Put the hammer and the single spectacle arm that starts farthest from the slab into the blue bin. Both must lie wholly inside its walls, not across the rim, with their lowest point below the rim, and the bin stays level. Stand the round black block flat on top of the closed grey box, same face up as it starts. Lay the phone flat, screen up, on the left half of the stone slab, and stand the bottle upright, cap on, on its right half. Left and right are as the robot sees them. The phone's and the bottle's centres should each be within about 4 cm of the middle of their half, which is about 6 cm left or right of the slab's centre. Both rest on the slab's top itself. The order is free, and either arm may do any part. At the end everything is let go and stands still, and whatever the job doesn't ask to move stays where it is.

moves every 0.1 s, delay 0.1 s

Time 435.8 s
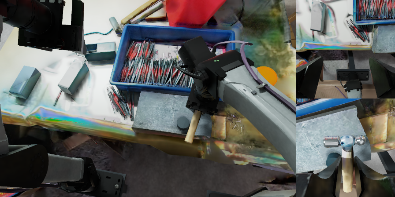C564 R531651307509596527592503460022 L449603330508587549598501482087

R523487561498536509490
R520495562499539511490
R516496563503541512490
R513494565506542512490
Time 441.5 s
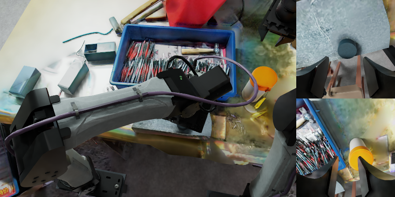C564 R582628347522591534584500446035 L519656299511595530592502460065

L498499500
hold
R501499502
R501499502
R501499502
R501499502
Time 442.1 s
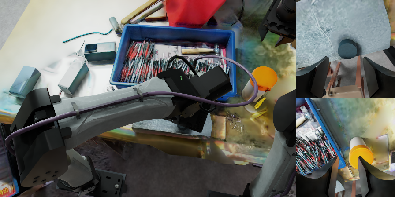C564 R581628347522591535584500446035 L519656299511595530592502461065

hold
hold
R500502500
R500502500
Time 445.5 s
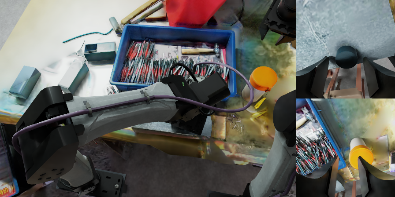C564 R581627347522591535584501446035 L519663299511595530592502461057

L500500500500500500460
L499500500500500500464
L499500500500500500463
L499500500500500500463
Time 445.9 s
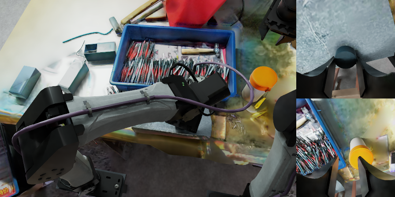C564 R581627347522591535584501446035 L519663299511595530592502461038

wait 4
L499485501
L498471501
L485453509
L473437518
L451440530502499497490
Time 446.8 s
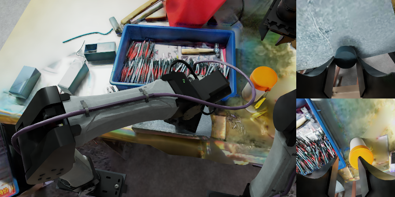C564 R581627347522591535584500446035 L517659299509595529592504461038

L433450538502499497490
L422468540
L420484537500504501490
L421494534499507501490
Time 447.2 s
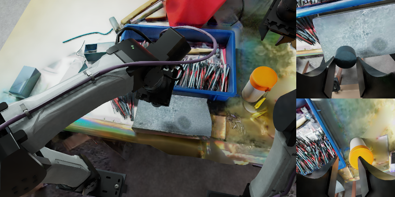C564 R581627347522591535584500446035 L497645314509594533595501470038

L425495534499508500490
L427492537501509498490
L429489539503509498490
L431489541503510497490
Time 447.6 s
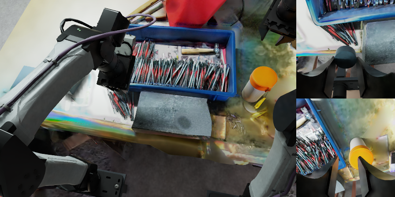C564 R581627347522591535584500446035 L469646325505596528597503474038

L432489546504510497490
L432489550505510497490
L431489550505510498490
L432496548505509498490
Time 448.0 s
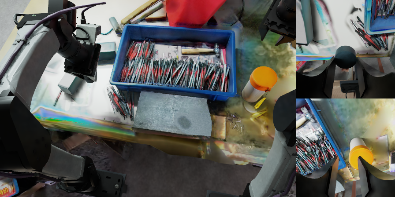C564 R581627347522591535584500446035 L444647338506596527597501475038

L432503547505509498490
L447518537504508498490
L462528530505508498490
L482526522506508498490
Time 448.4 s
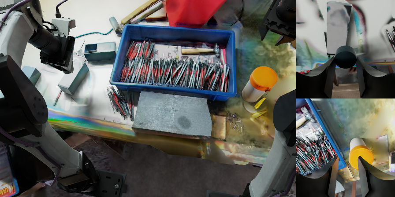C564 R581627347522591535584500446035 L422653349507596526597500475038

L493521519507506499490
L499511515507505499490
L499504514506504499490
L499499514506503498490
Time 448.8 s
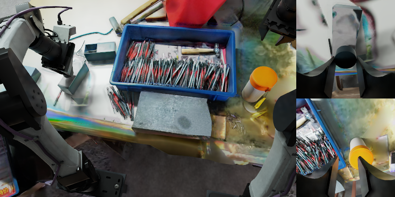C564 R581627347522591535584500446035 L419660350508596526596500471038

L500498513505503498490
L500498511504503498490
L500498510504503498490
L499497510504502499490
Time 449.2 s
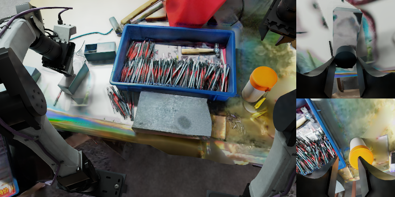C564 R581627347522591535584500446035 L420661352509596527595500470038

L499495508504501499490
L498495507503501500490
L497495505
L497496503
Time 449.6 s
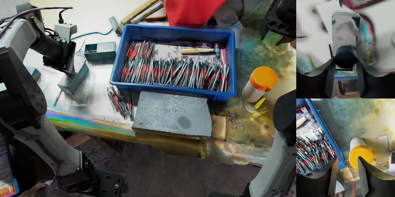C564 R581627347522591535584500446035 L420660353511595529595499468038

L498498501
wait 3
L500503499
L500506499
L500509499
L500512498
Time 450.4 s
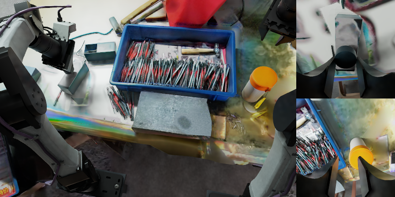C564 R581627347522591535584500446035 L419660354510594531595500468038

L500513497
L501516494
L501518493
L502520492
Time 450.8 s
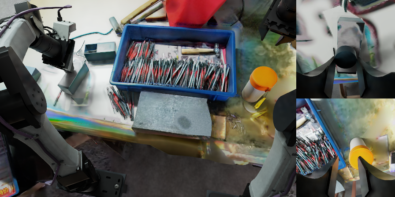C564 R581627347522591535584500446035 L419661355510594533595501468038

L502519493
L501517494
L501514494
L501511494
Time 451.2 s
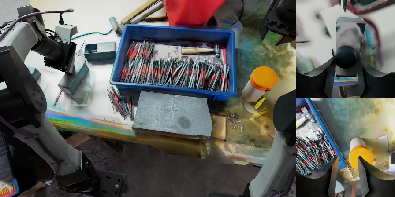C564 R581627347522591535584500446035 L419664355510594532595501468038

L502510493
L502510492
L502510492
L502508493
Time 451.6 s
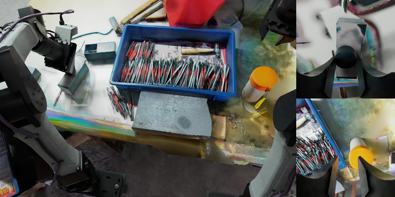C564 R581627347522591535584500446035 L419664355510594533595501468038

L500500500500500500490
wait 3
L500500500500500500515
L500500500500500500515
L500500500500500500514
hold
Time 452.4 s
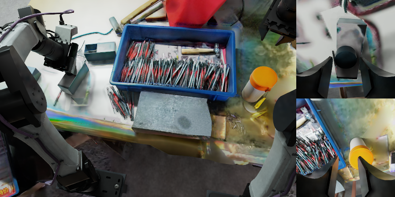C564 R581627347522591535584500446035 L419664356510594533595501468051

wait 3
L500489499
L500478499
L495468492
L490460486500498500500
L478470465499497500500
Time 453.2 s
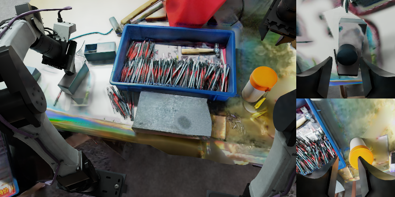C564 R581627347522591535584500446035 L418661356510594533595501468051

L469478448499496500500
L469499446500496500500
L476520450498497499500
L489535470499499499500
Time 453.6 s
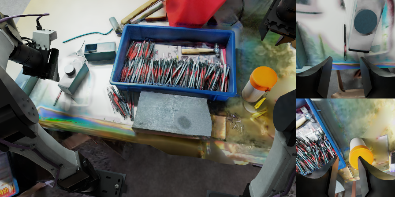C564 R581627347522591535584500446035 L407659341508595531597500476051

L494539489
L496527503505501502500
L496519509505501503500
L496510509504501502500
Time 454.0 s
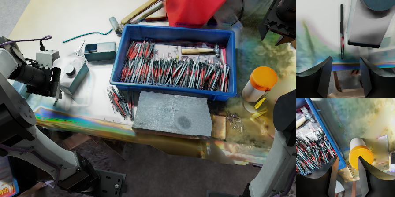C564 R581627347522591535584500446035 L405671334509595529597498477051

L498506506
L500503503
L501502501
L502503500
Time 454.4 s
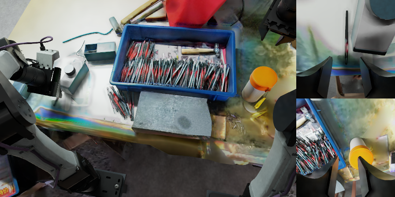C564 R581627347522591535584500446035 L404672336507595532597500477051

L502503500
L502502499
hold
hold
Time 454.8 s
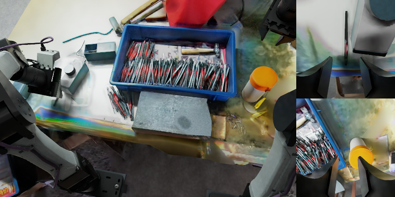C564 R581627347522591535584500446035 L404673336508595531597500477051

hold
hold
L500502500500500500479
L500506500500500500479
L500508500500500500486
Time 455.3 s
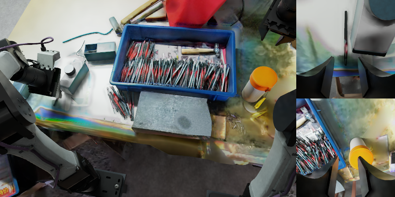C564 R581627347522591535584500446035 L405673336508595531597499477038

L499510500
L498510500
L498508501
L497508502
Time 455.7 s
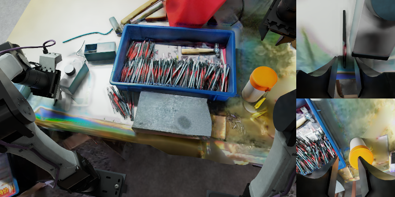C564 R581627347522591535584500446035 L405676335509595531597499476031

L497508502
L497509502
L497510501
L500500500
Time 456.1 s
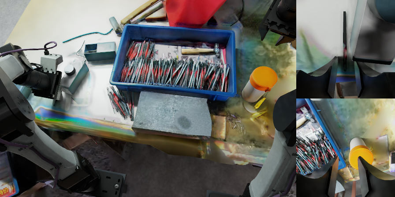C564 R581627347522591535584500446035 L405678335508595531597499476031

hold
hold
hold
hold
L500499500
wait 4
L500499500500500500470
L500499500500500500470
L500499500500500500485
hold
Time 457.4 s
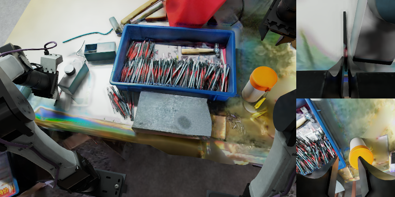C564 R581627347522591535584500446035 L405678335508595531597499476005

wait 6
L499486500
L498472501
L497444503501502501496
L495419506502504502496
L512413512503510503496
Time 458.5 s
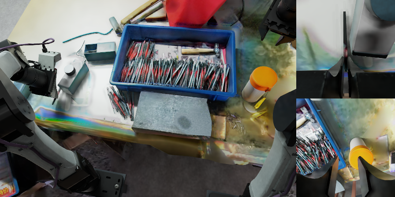C564 R581627347522591535584500446035 L404671336509595530597499476005

L533422513502515502496
L561450515500523501496
L578469520499528501496
L582481525501532502496
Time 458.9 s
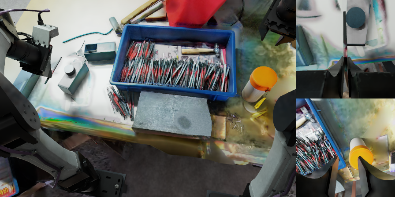C564 R581627347522591535584500446035 L413651344511594534592504460005

L578484530504533504496
L575485535507535504496
L574490537508536504496
L574495539507537503496
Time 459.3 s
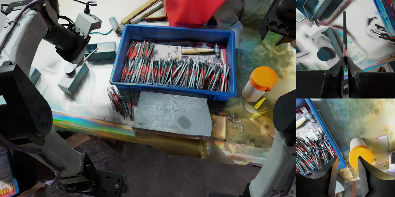C564 R581627347522591535584500446035 L441647352521593531570508429005

L575498539507537502496
L576496540508537500496
L577495539508537500496
L578495538508535499496
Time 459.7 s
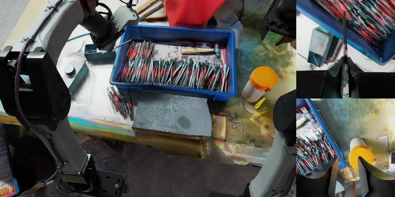C564 R581627347522591535584500446035 L465647364531591527537515408005

L579496536508533498496
L579501533509528497496
L579505532509525497496
L571519529507516497496
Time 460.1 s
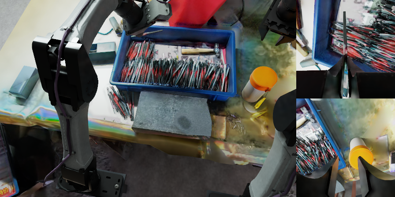C564 R581627347522591535584500446035 L491646377542588525506524403005

L564530527505509498496
L541547517501504499496
L524553515501500500496
L510550511498498501496
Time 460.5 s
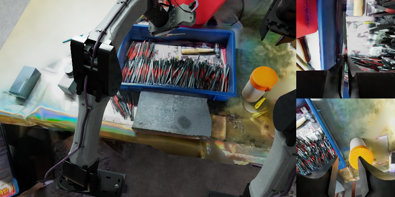C564 R581627347522591535584500446035 L509658382546587520493526404005

L505546511496497502496
L504537511497498502496
L503526509
L502510507
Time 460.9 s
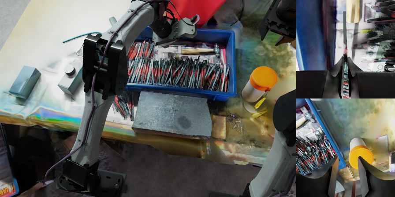C564 R581627347522591535584500446035 L510673382543589514492519402005

L503501508503498499496
L502501507502498500496
L502501506
L501501505
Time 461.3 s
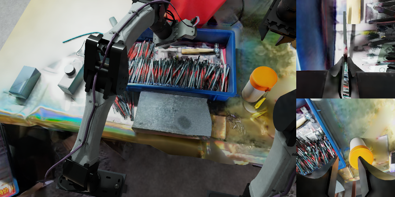C564 R581627347522591535584500446035 L510674383544589515492520402005

L501501505
L501502505
L501502505
L500502504
L499501502
